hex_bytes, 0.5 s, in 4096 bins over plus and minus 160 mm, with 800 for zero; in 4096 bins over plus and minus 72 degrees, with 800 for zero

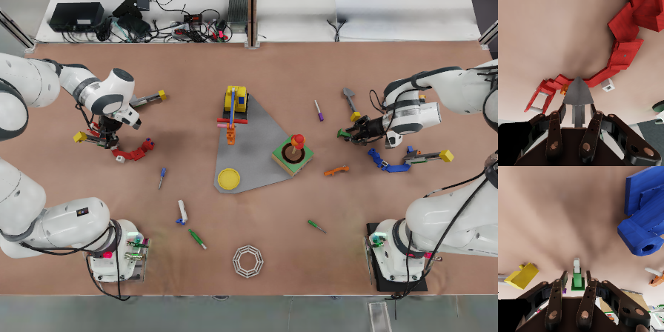R 438 1041 529, -58 79 16, -27 0 -96, 41. L -611 983 469, -52 79 -33, 53 0 -85, 52. Camera 1058, 0 94 34, 100 0 0

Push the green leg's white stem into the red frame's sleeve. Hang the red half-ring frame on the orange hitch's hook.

7FB7FE8018008008008168057FB805800800800624
